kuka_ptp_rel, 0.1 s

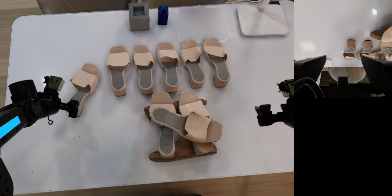R joints -20 95 46 -9 -10 -17, 361 -352 207, 53 0 -85, 1 100 1, 75. L joints 14 140 83 -10 23 29, 493 310 91, 42 -27 -87, 37 92 -11, 82. Camera 233 45 804, 32 -4 -95, -11 -99 0

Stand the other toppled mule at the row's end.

R: GRIP(76.2)
L: PTP_REL {A1 0.02, A2 0.07, A3 0.25, A4 -0.43, A5 -0.05, A6 0.05}
L: GRIP(82.3)
